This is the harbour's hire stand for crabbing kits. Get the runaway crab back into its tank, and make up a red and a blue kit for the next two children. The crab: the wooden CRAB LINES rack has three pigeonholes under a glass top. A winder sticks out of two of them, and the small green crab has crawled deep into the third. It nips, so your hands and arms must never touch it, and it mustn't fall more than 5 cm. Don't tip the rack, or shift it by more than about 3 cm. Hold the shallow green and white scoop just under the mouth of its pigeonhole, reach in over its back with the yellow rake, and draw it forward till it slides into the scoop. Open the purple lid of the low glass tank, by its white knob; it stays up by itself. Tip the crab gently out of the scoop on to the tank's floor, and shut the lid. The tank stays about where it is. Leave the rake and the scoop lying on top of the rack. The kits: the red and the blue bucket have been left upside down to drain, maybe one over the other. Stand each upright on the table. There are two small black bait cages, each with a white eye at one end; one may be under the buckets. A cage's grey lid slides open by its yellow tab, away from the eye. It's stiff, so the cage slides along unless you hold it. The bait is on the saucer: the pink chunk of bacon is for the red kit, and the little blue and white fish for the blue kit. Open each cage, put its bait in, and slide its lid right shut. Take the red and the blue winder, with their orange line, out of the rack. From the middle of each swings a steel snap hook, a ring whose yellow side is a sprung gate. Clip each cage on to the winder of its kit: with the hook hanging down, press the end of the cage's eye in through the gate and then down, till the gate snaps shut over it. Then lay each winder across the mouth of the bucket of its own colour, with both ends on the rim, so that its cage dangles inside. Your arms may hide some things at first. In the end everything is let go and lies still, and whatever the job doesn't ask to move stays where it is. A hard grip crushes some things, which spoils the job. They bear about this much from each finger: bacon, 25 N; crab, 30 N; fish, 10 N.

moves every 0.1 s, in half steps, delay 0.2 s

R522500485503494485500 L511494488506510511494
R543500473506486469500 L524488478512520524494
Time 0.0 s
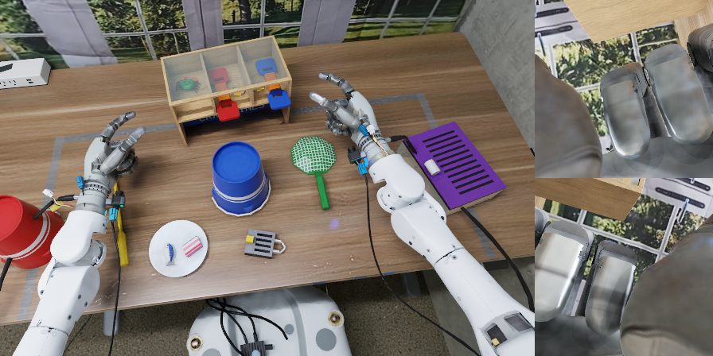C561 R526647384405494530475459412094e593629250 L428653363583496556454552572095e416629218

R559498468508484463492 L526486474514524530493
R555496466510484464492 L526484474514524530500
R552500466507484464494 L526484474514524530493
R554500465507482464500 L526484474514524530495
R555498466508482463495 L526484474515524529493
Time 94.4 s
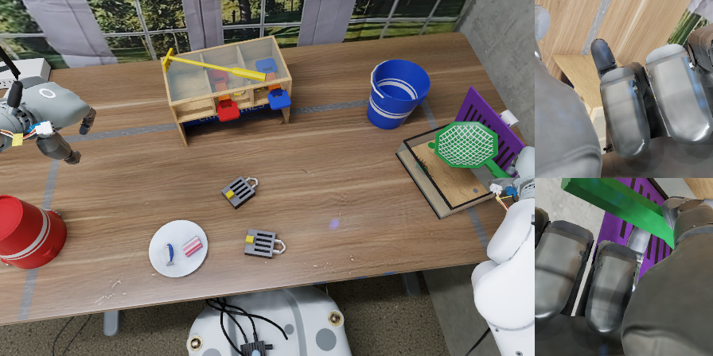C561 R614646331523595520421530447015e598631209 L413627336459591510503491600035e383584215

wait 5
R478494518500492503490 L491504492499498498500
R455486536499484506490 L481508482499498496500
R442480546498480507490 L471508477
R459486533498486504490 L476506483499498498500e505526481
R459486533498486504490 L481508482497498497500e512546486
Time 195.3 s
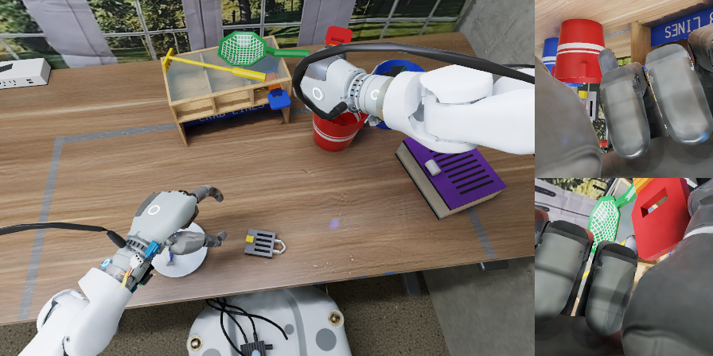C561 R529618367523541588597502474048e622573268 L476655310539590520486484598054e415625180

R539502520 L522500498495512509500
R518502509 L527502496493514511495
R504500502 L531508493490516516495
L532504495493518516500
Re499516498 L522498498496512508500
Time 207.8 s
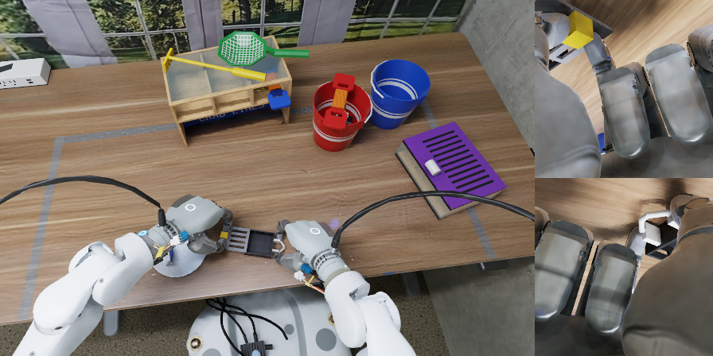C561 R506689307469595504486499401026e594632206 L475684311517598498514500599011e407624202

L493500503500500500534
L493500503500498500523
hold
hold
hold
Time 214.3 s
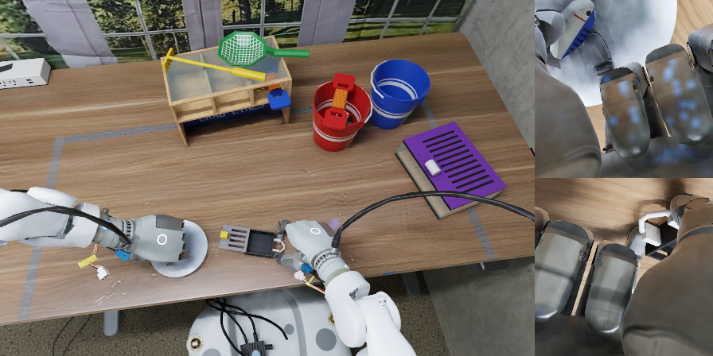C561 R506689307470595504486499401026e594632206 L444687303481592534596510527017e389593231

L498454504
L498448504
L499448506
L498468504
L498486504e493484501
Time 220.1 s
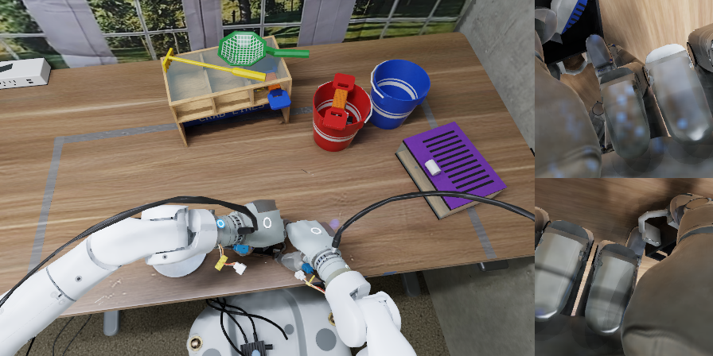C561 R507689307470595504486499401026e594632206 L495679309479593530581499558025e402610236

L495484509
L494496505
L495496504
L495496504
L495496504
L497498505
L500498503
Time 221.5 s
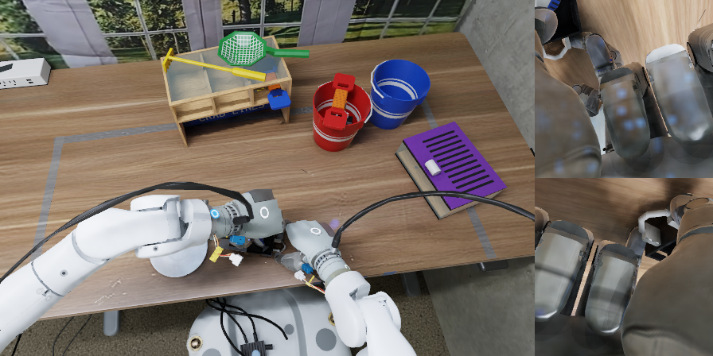C561 R507689307470595504486499401026e594632206 L492674312482595527576496565025e400608235

L473510496487470480500
L470512498487468480500
L469512497487468480500
L473512496487470480500
L472512497485470481506
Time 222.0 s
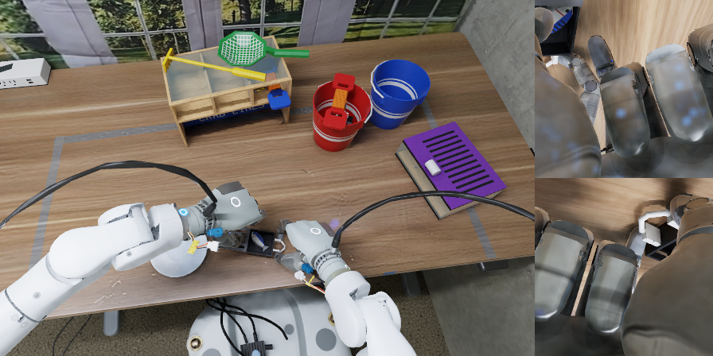C561 R507689307470595504486499401026e594632206 L486675312493599512555493583029e396608225

L473512498485470481506
L483510498491482489500
L482510497492484491500
L485506497493482488500
L479508499493480488500
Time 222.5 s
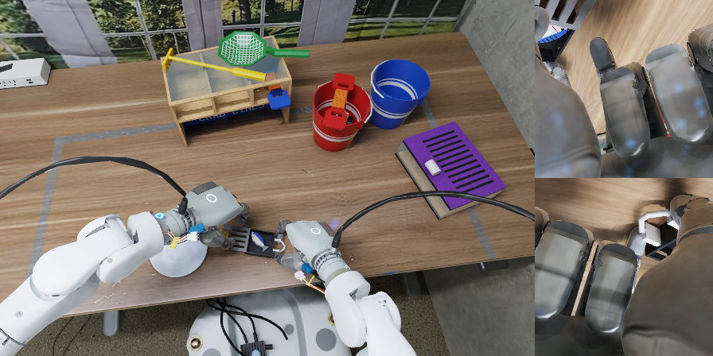C561 R507689307470595504486499401026e594632206 L481677312505600503536496593034e394608218

L491508495495488494500
L491508495495490494500
L489504496492486491500
L483506498491482489500
L486508498494486492500
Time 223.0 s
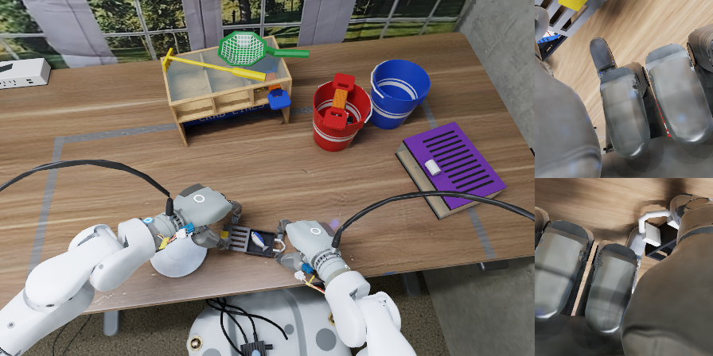C561 R507689307470595504486499401026e594632206 L477677313513599499523498597034e393607215

L495506497496494495500
L497504497
hold
L499504498
L499504498
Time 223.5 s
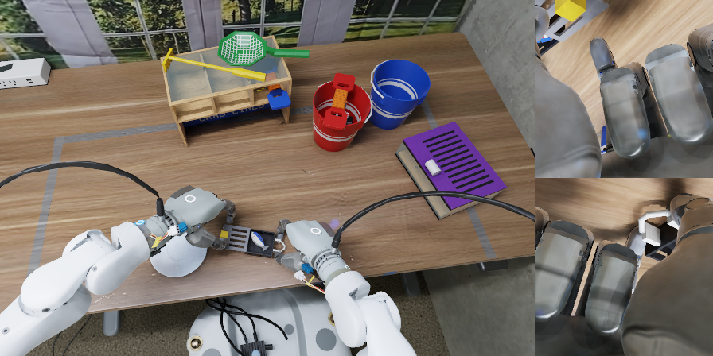C561 R507689307470595504486499401026e594632206 L476678312517598497517500599034e393608213

L499502498
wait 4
L499512498
L499522498
L500532497
L505532496
L505520496500500500464
L503508497500500500464
L500502500500500500492
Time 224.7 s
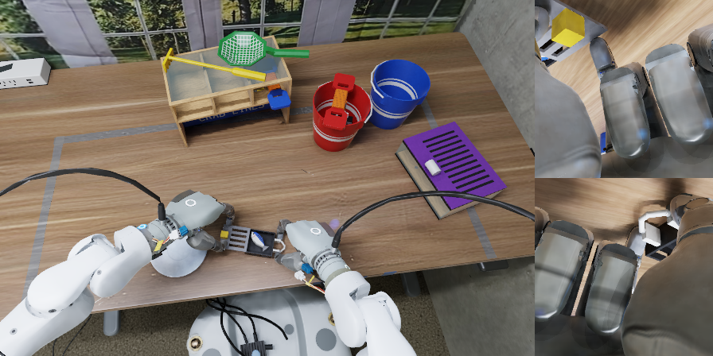C561 R507689307470595504486499401026e594632206 L476684312517598497517500599012e394609213

L500502500500500500492
L500502500500500500492
L519502498
L536502494
L549500491
L551500490
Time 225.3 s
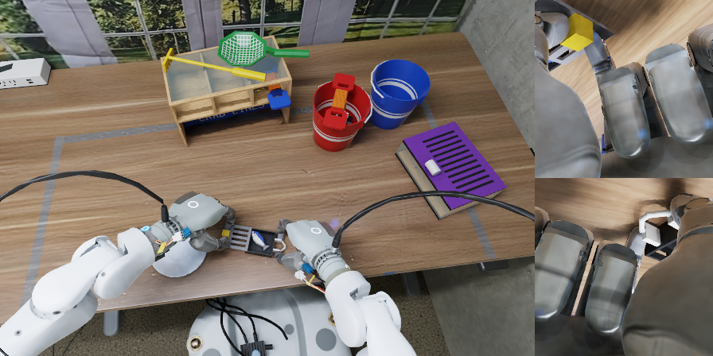C561 R507689307470595504485499401026e594632206 L479684312517599497517500599012e395611213

L551500490
L548500490
L532498492
L523498494
L522498495
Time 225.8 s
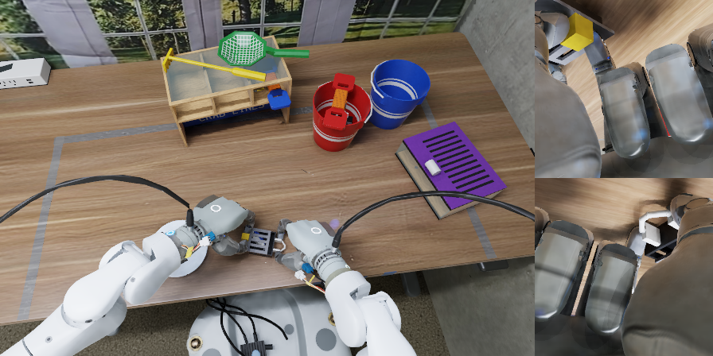C561 R507689307470595504486499401026e594632206 L488684310517599497517500599012e399615214

L519498495
L510498497
L507498497500500500534
L507498497500500500534
L507498497500502497523
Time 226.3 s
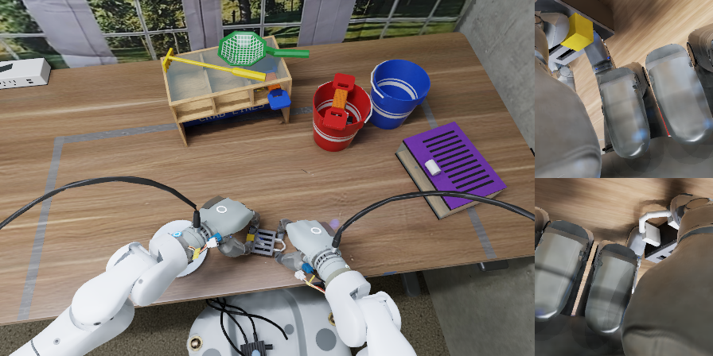C561 R507689307470595504486499401026e594632206 L490684310516599497516500599017e400616214

L506500495
hold
hold
hold
L500476500500500500525
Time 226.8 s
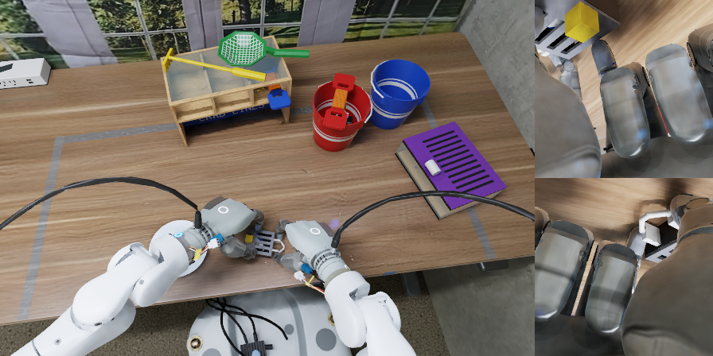C561 R506689307469595504486499401026e594632206 L491684310518598497517500599040e400616214

L500452500500500500525
L501458502501500502513
L499480506
L500494503
L500496503
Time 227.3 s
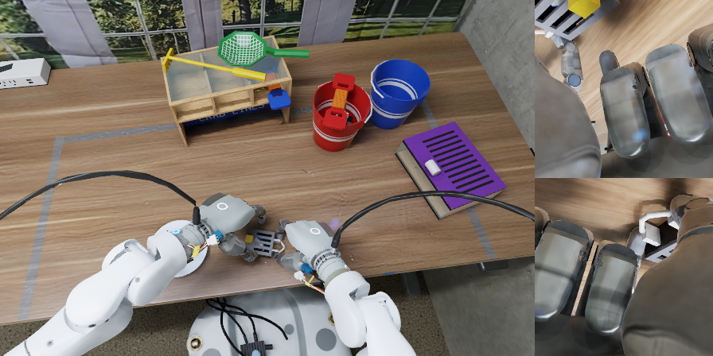C561 R506689307469595504486499401026e594632206 L491678309517599497517500599063e399615214

L500496503
L500496503
L500496503
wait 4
R500500500502500499525 L500500500500500500505
R500500500502500499525 L500500500500500500505
R499500498500500500521
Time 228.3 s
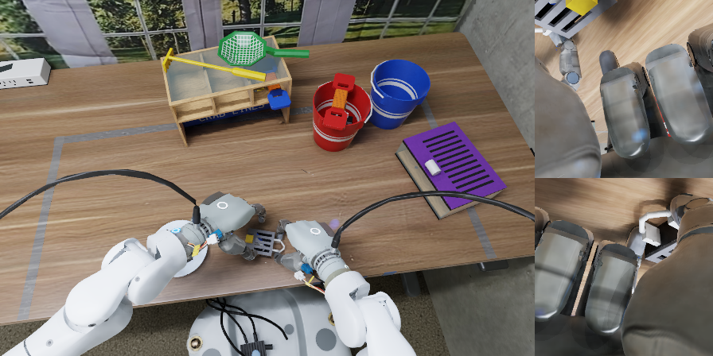C561 R507689307470595504486500401026e594632206 L491678310517599497517500599065e399615214

R500500500
R500500500
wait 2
R512480498 L500500500500500500505
R526460497 L500500500500500500505
R540442501504498499500 L500500500500500500506
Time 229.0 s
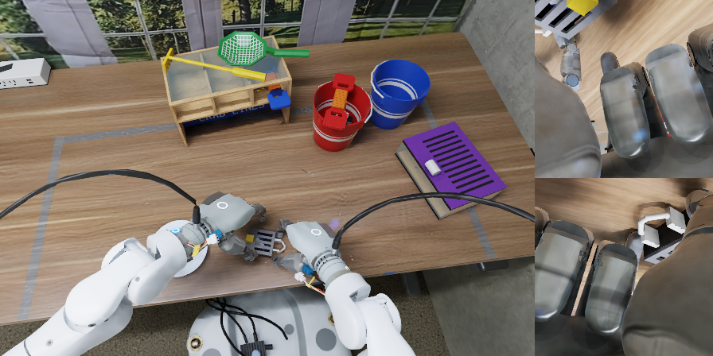C561 R508689306470595503485498401044e596631205 L491678310517599497517500599069e399615214

R545436505506494498500 L500500500500500500505
R538446513514486492500 L510506497503500513500
R529452523520478487500 L520510497504498527500
R518460526523472484506 L537510491504498527500
R518462529525472483506 L537512488503500523500
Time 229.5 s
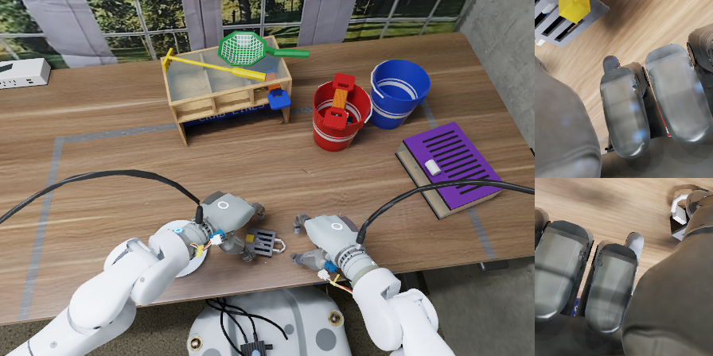C561 R518678307476597506494505400044e607624206 L491680310505600499516500599075e401617215

R518462529523472481506 L525524490502500512500
R517462527523470481500 L517530492
R514462530523470481500 L502538496
R517462530523470481500 L501542494
R518464529522470482505 L503528495498500501460
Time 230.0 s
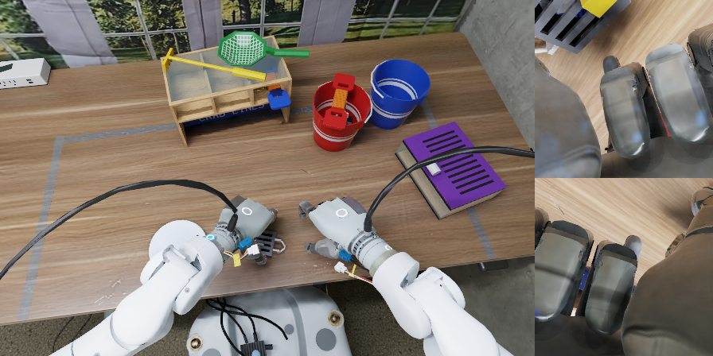C561 R523671313488597520521522405051e618614215 L495684309495600502515499599075e406622218

R519464531525470483505 L503514495498500501460
R518466529523472481505 L503506495498500501460
R518468526523472481500 L502506496498500501460
R514468524520472484505 L500476497499500498460
R515472522519474485500 L497444497499500498460
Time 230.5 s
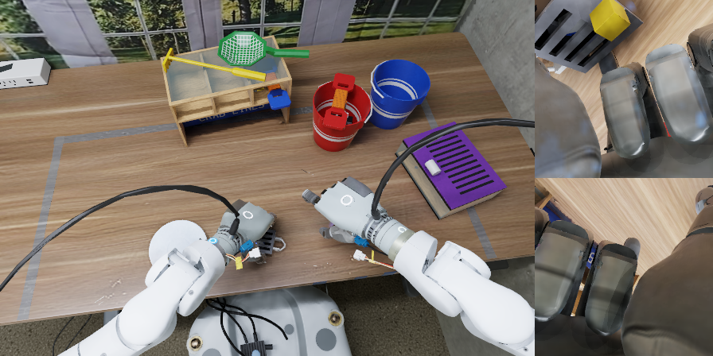C561 R528664319497593536548534419057e626602223 L496687309495600502515499599052e407622218

R511476517516480487500 L497434505
R509478518516482487500e504490505 L477438516508496494490
R506478521516478487500e501498504 L454448516508490488490
R506478521514482489500 L447458517510490490490
R503480526514484489505 L446468515510490487490
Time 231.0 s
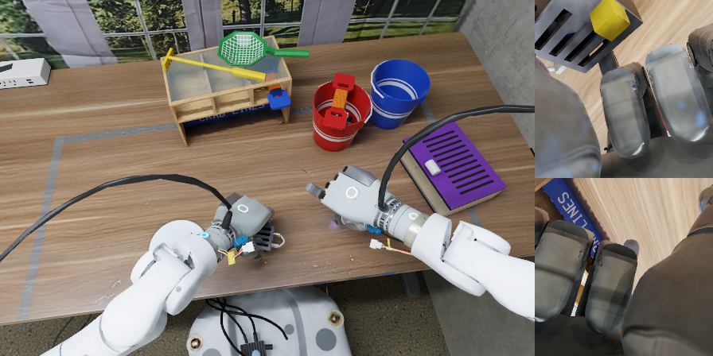C561 R531660324499588548566536434060e630594228 L492675310499600502512498599052e402618216

R494484528514480489505 L438472516510488484490
R492486532514480489500e492516522 L425476519512486486490
R493490521509486492500e489530506 L450482512508490491490
R489490524509488492500 L452482510508490491490
R485490535512484490500 L444476514509488485490
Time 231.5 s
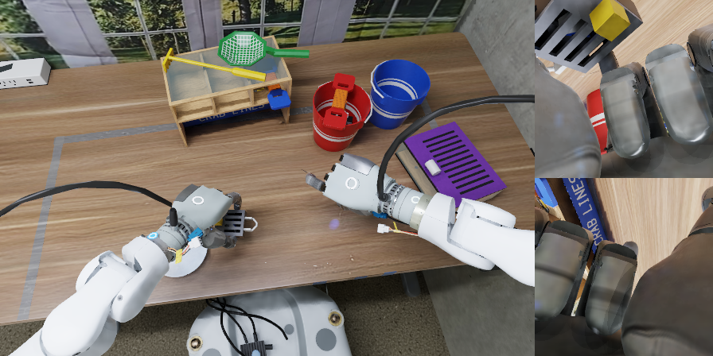C561 R532657330500582557577536447064e629594233 L477669314510599511502489599052e393608207

R480490542514480489500 L425476519512486486490
R484492528509486492500e486520527 L446486513508492491490
R481494531509486492500e481528528 L449488510505492491490
R476496540511482491500 L443480515509488485490e492478471
R473492553514480489500 L424478520512486486490e494478467
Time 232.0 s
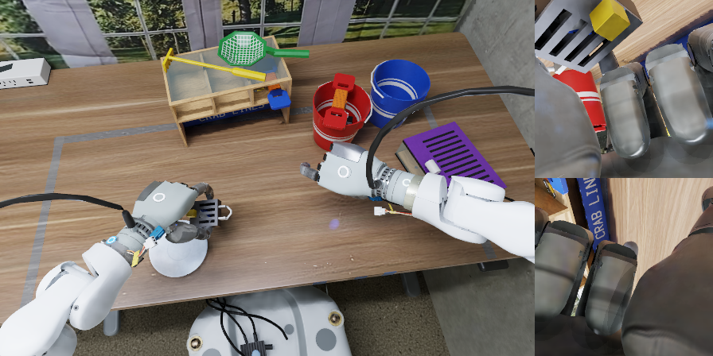C561 R529656338500577564586533460064e626598240 L466664316522596519492482598052e389599201

R478494536509488492500 L446488510507490492490
R476494534509488492505 L445488511507490492490
R474498538512482490505 L443478515509488485490
R470496549512480490500 L425478519510486484490e506500469
R479496535508486494500 L449488510508492491490e512518470
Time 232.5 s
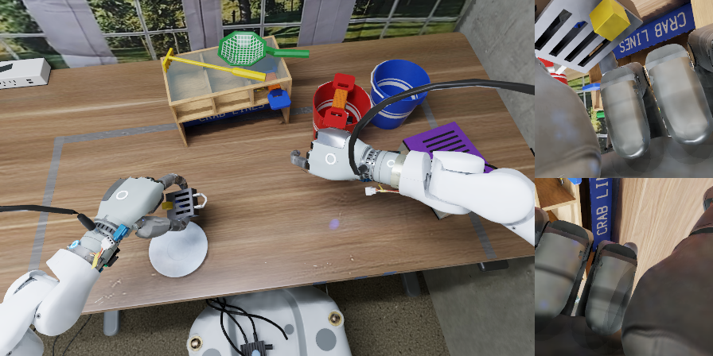C561 R524656349497570571592529475068e620603250 L452658321530591529480476595052e388595196

R479494535509486492500 L448486511507490489490
R476496540511484488500 L438478516509488485490
R471496547511482488500 L424476520510484484490e512518477
R478494533509486492500 L448486511508490491490e514524479
R481496533509486492500 L448486511507490489490
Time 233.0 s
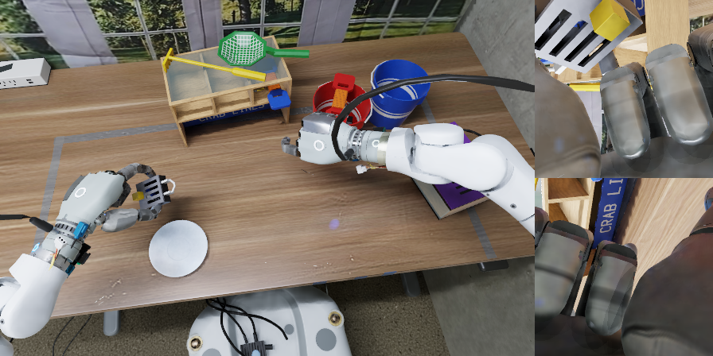C561 R519656360494564577597522490068e614604260 L437653324538584539468473591052e389596191

R476498540510484490500 L438478516509488485490
R472496548511482488500 L424474520510484484490
R479494535509486492500 L449484513507490489490
R479498538511484491505 L478494505505496496490
R475500546513482487505 L497498503
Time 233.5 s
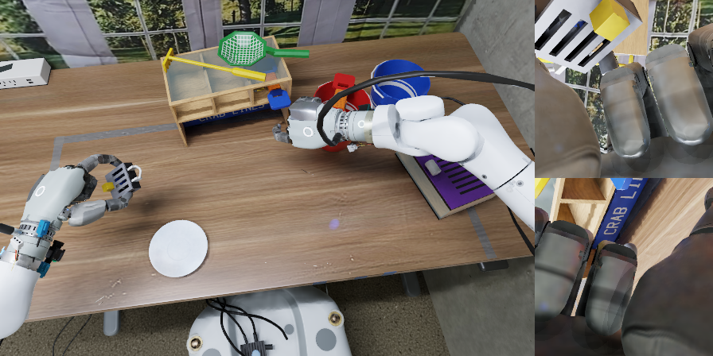C561 R515656370489557581599515503068e606603271 L424649327543577547457471586052e391600188

R472496548511482488500 L500496503
R483494529506490495500
R488496523506492495500
R486500521507490492500
R482496522505490493500
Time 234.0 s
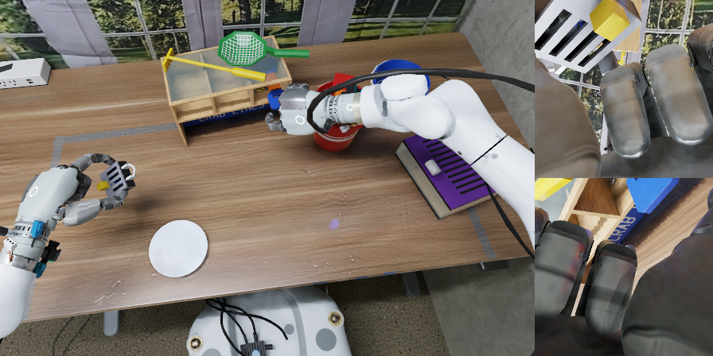C561 R511656379484551584599507515072e600601279 L424649328543576548457470585052e391600188

R487496518505492496500
R490496516505492496500
R492500512503494495500
R490498513503494495500
R489496512503494497500
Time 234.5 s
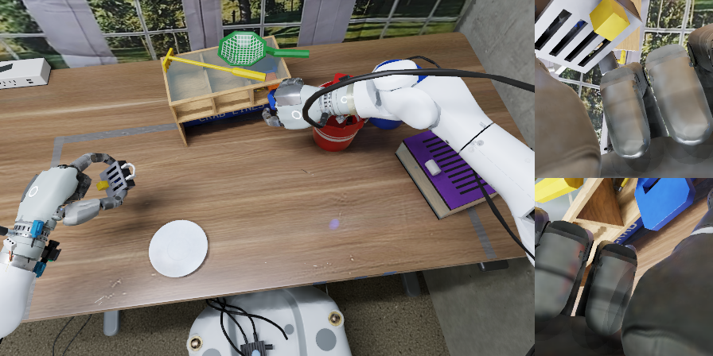C561 R509656384480549585598502521072e596600283 L424649328543576548457470585052e391600188

R490496510503494497500
R494498505
R496498501
R496498498
R496496498
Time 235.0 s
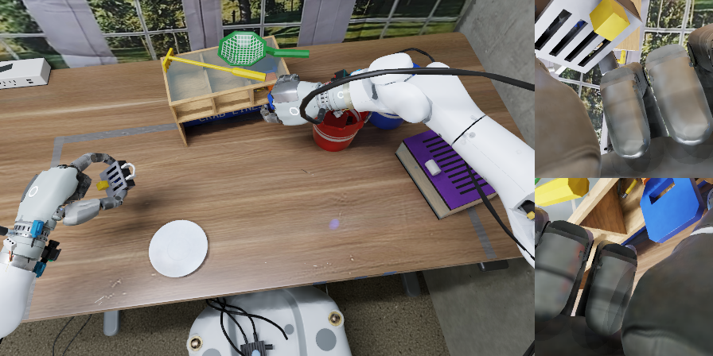C561 R508656386479547586597500524072e593599285 L424649328543576549457470585052e391600188

R496496498
R496498498
R496498498
hold
hold
hold
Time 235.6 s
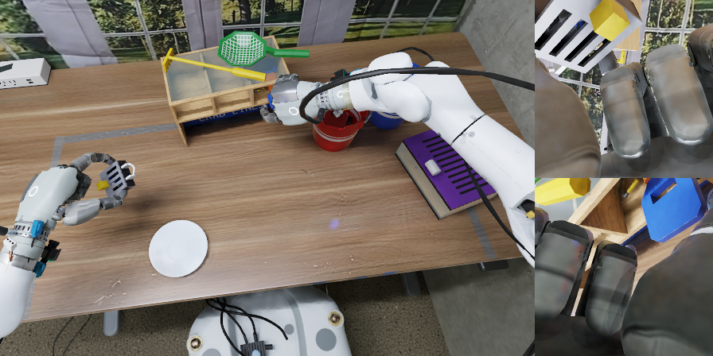C561 R507656386478547585597500525072e592598285 L424649328543576549457470585052e391600188

hold
R496514511
R492526525500498500500
R494530525
R500524523
R501514514500500500460
R502506506500500500460
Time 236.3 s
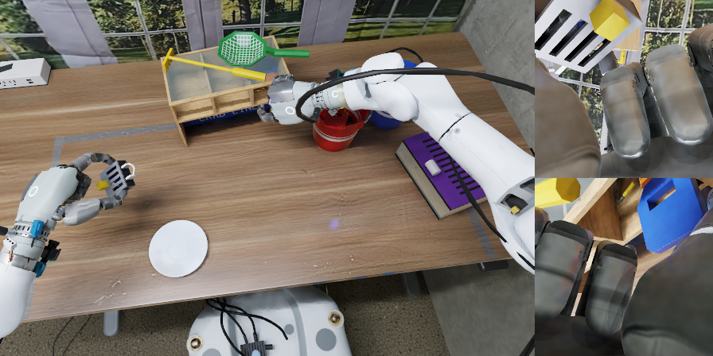C561 R506660390477547585597500526072e588599287 L424649328543576549457470585052e391600188

R504500505500500500460
R501500502500500500460
R501500502500500500460
R501500502500500500460
R504496492 L504502505507490489490
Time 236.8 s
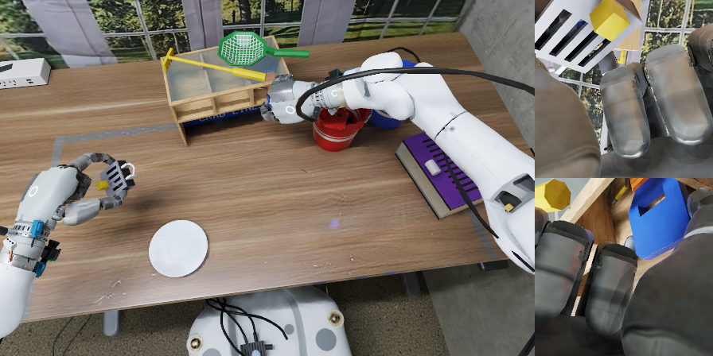C561 R506661391477547585596500526047e587599288 L424649328543576549457470585052e392602188

R506490482 L509502508512482477490
R513488456 L518510506515480470490
R516488436 L520508509517480471490
R520494425 L514508512514480473490
R518494424 L515508509513482474490
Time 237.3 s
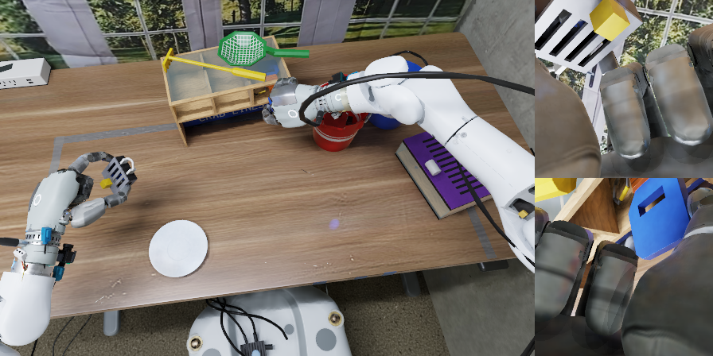C561 R508659383477547585597500526047e594599284 L425648330547562563440470574052e398610186

R512496442 L511506507511486481490
R512494442 L512508506509486482490
R517492435 L512506508511484478490
R516492441e546482465 L513508507511488481490
R505488439e541480467 L515508509511488481490
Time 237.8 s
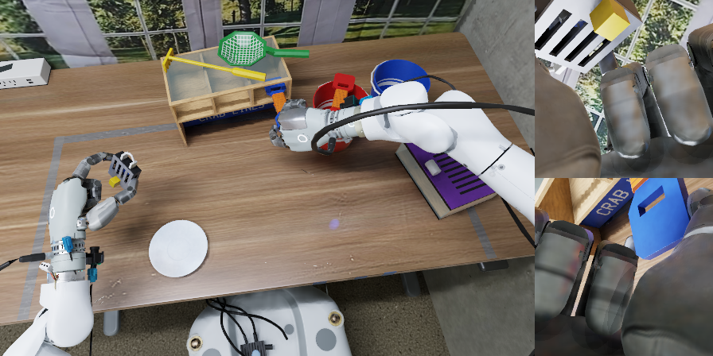C561 R513658368477547585597500526047e607599274 L427648332547545576425475561052e409622187

R500482433502502499490 L513504510512484477490
R496486444 L513506507509488482490
R473480460500504500490 L513506507507490484490
R452470472500508500490 L509502508511486481490
R436460472501508502490 L515504509511486481490e565534514
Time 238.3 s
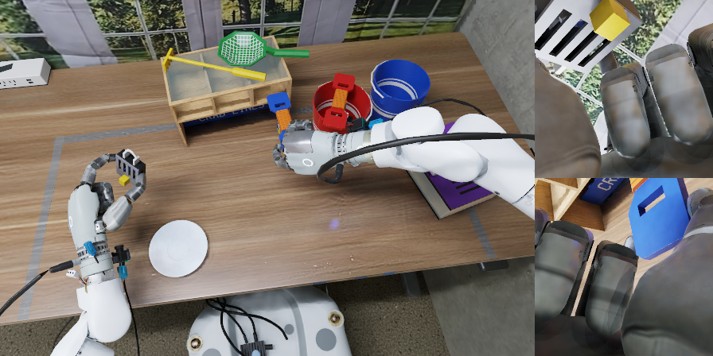C561 R513655355480548586597499523047e613597268 L429649334543530585415482550052e420630190

R434458476501508502490 L516508507509488482490e567532513
R435458480501508502490 L508504507509488482490
R432458483501508502490 L503502507510488484490
R452468488501506502490 L508502507507492489490
R452468488501506502490 L511502507505494491490e554516510
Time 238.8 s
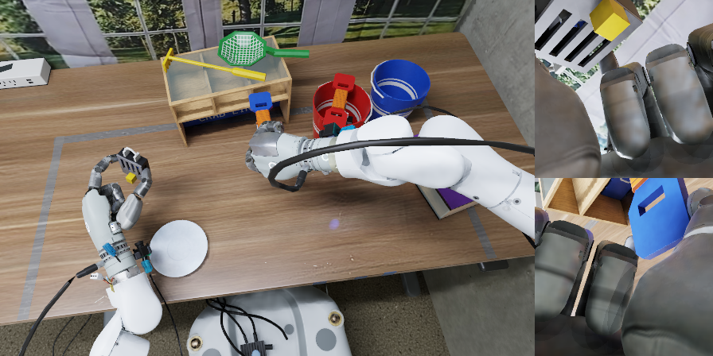C561 R497647349488548587599499515047e607602271 L431649336536515592408491538052e433636193

R446468487502510499490 L511500507505494491490e562516510
R431460481501508502490 L504502505506490488490
R450470486 L500506503504494492490
R454472488501506502490 L507498505503496495490
R448470486502510499490 L509496505502496496490e541506506
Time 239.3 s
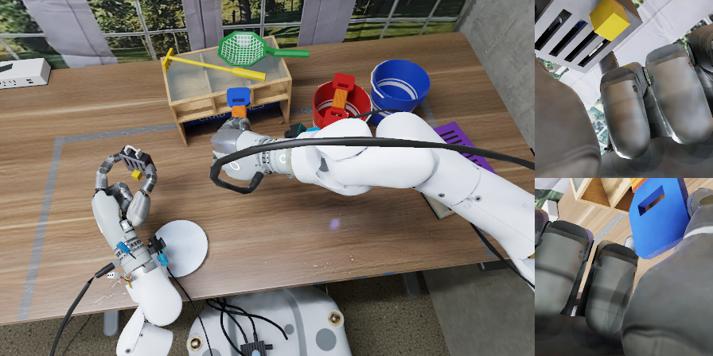C561 R484639345493548588600500508047e595607277 L433649337532508594405497532052e443639196

R431464478500510500490 L513494507501498494490e551506506
R452474485500506500490 L503500503501498494490
R454474488500506500490 L500500500
R449472487500510500490 L507496502
R433464480500508500490 L509492505e530500502
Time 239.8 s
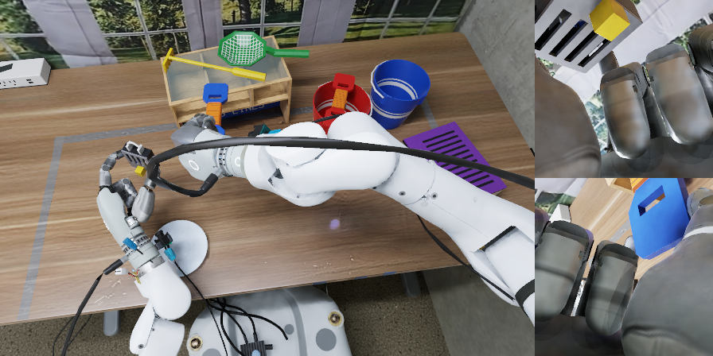C561 R472633342501547588600499500047e581610282 L434648339530506595405500530052e450640198

R450476486500506500490 L510492502e532500502
R453476489500506500490 L506496501
R446474487500510500490 L503496500
R435466480500510500490 L511494504
R452476485500506500490e449484513 L510494502
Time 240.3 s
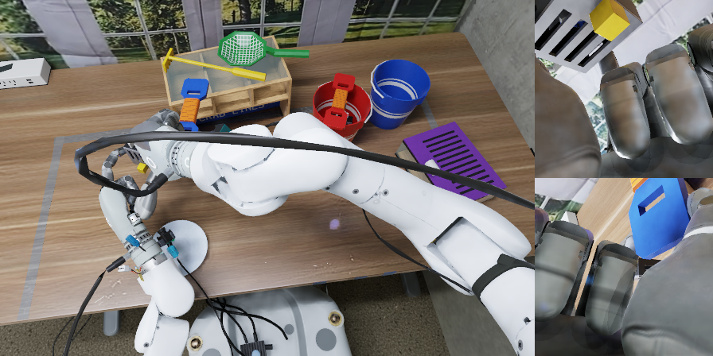C561 R458625338507547588600500492047e566610285 L436645340530506595405500530052e454640198

R461480490500504500490e460482511 L510496502e521500501
R467482493500506500490 L510496502e524500501
R466482489 L506498501
R474488493500504500490
R481490495 L504500499
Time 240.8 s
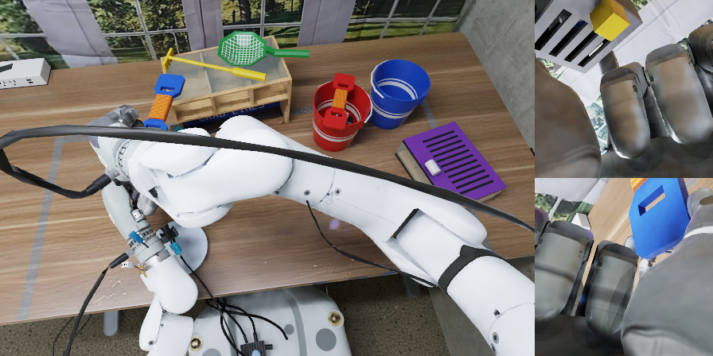C561 R447620335511547587599500487047e553607287 L437644341530505595405500530052e457640199

R483492495500504500490 L506500501
R486492498 L506500501
R486494498e488484507 L506500501
R488492497500502500490e490482510 L506500501
R488492497 L506500501e513498500
